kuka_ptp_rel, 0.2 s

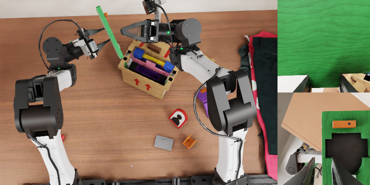R joints 17 127 88 69 -72 86, 446 55 311, -1 99 17, 55 15 -83, 23. L joints 3 126 69 70 68 23, 498 120 223, 40 -91 11, -72 -38 -58, 36. Camera 24 31 896, 36 -1 -93, -4 -100 0

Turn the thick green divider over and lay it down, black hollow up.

R: PTP_REL {A1 1.32, A2 0.20, A3 1.17, A4 -2.83, A5 1.03, A6 -1.89}
R: GRIP(23.3)
L: GRIP(0.0)
